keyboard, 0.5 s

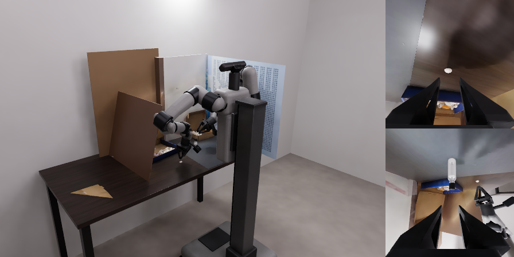R 44 716 1902, -77 56 -31, 37 0 -93, 34. L -68 799 1678, -21 97 8, -41 -2 -91, 40. Camera 845, 0 34 94, 100 0 0

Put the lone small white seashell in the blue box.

R> z2 L> a5 f12 w2
